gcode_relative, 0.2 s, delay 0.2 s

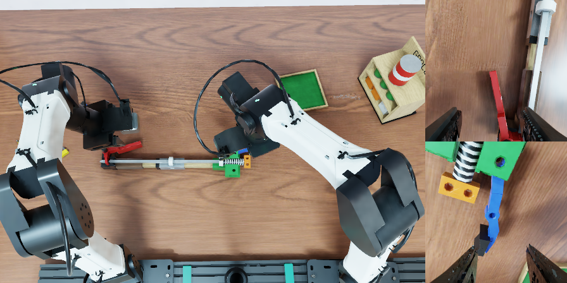R 312 -43 93, 14 -4 -99, 92 39 11, 37. L 322 282 112, 9 -37 -92, -99 -11 -5, 42. Camera 22 31 905, 33 3 -94, 0 -100 -4

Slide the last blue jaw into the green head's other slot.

T1 G91 G1 X-0.3 Y0.2 Z0.0 A0.0 B0.0 C0.0 S38.1
T2 G91 G1 X27.0 Y47.3 Z-10.9 A5.0 B0.7 C4.0 S43.5
